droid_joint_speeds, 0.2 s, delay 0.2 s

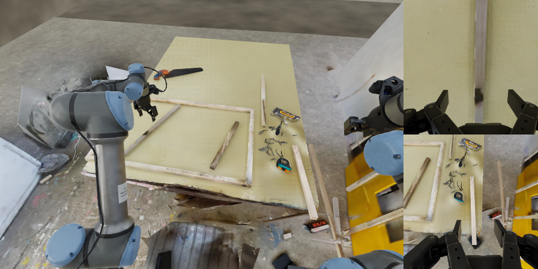R joints -72 -54 -111 -78 83 16, 372 -455 426, 46 1 -89, 0 -100 -2, 53. L joints -80 -130 -74 -68 89 32, 731 390 67, -4 -2 -100, -39 -92 3, 87. Camera -177 -31 935, 68 8 -72, 12 -99 0

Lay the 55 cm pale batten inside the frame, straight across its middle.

[0.00, 0.00, 0.00, 0.00, 0.00, 0.00, 0.41, 0.01, 0.00, 0.01, -0.01, -0.01, 0.01, 0.01]
